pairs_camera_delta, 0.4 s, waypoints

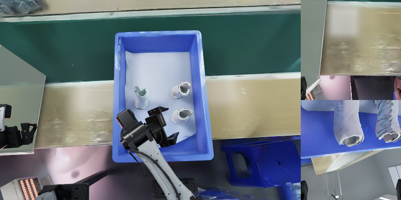R 78 85 736, 67 -24 71, -38 -92 5, 97. L -445 94 648, -2 -23 97, 100 -7 0, 98. Camera 965, 0 -25 -97

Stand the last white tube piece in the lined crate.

R: position x=-2 y=-6 z=-9 rotation rx=+0.5 ry=+0.0 rz=-2.1 grip=+1 | L: rotation rx=+0.1 ry=+0.0 rz=+0.0
